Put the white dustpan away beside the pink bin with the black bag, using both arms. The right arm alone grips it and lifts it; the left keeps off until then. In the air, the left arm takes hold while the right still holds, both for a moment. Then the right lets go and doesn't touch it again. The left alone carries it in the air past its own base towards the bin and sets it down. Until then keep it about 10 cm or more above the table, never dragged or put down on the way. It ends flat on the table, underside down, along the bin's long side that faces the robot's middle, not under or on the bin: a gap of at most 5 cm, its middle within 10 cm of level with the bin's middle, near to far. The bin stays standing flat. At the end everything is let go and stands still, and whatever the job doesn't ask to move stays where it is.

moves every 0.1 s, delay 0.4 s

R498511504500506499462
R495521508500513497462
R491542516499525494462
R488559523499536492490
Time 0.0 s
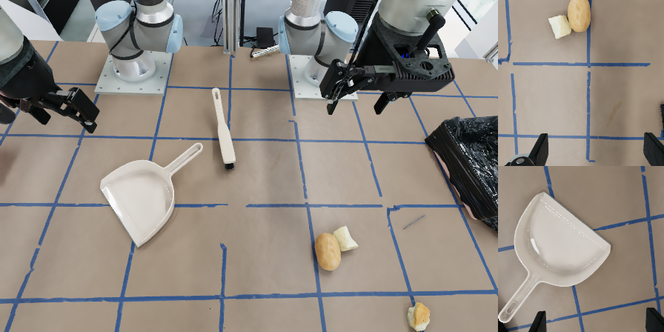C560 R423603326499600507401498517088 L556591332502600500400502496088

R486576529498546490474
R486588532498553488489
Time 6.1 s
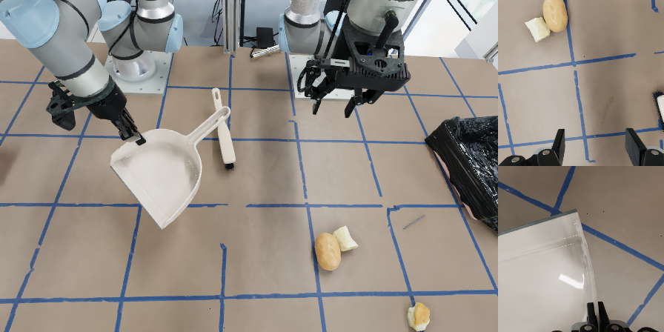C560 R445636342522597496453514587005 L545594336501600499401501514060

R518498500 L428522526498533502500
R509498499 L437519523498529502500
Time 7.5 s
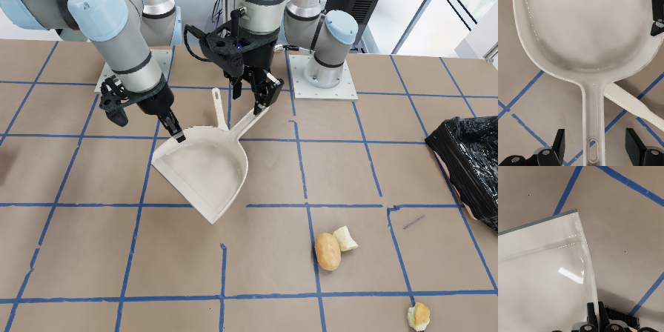C560 R467634344522597495450516585005 L507606349496600495427500569060

L501507500499499501500
L501515501
L500529502497499501500
L500541504497499502500
L499548503497500501500
L498551502
L498546501
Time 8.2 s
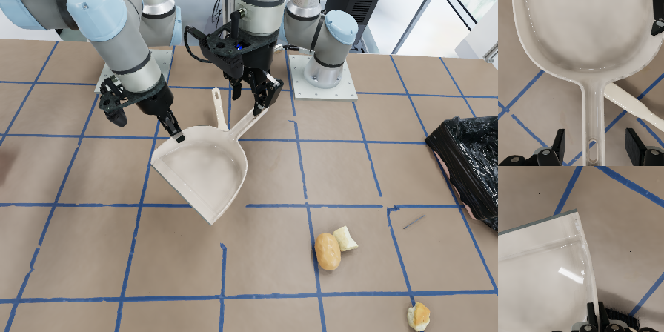C560 R467634343522597495450516585005 L507607349495600495427500569060

L498540500
L499532499
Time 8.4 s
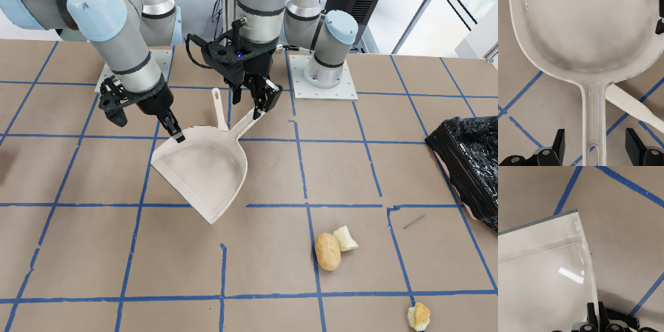C560 R467634344522597495450516585005 L507611349495600494427500568060

L499525499
L499517500500500500460
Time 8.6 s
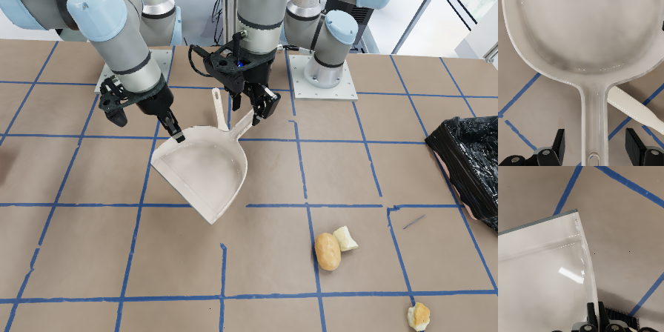C560 R467634344522597495450516585005 L507617349494600492427501568060

L500511500500500500460
L500506501500500500460
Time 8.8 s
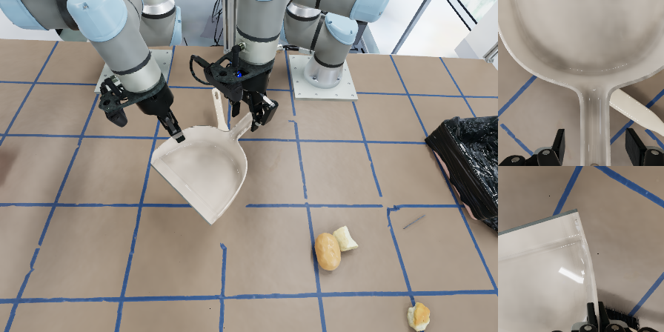C560 R467634344522597495450516585005 L506622349494600492427501568060

L500504501
L500502501500500500460
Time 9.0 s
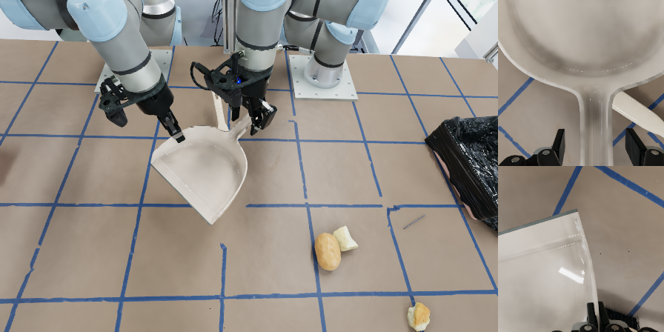C560 R467634344522597495450516585005 L506625349494600492427501568060

L500502501500500500470
L500502501500500500470
